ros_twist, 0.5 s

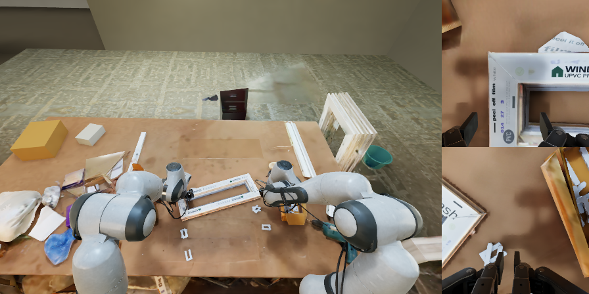R 508 -263 93, 1 3 -100, -54 -84 -3, 17. L 526 236 55, -1 0 -100, 31 -95 0, 80. Camera -49 50 1151, 69 -4 -73, -3 -100 2

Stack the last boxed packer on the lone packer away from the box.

right_twist: {linear: {x: -0.015, y: -0.126, z: 0.050}, angular: {x: 0.05, y: -0.03, z: 0.39}}
right_gripper: {position: 0.014}
left_twist: {linear: {x: 0.000, y: 0.000, z: 0.000}, angular: {x: 0.00, y: 0.00, z: 0.00}}
left_gripper: {position: 0.080}
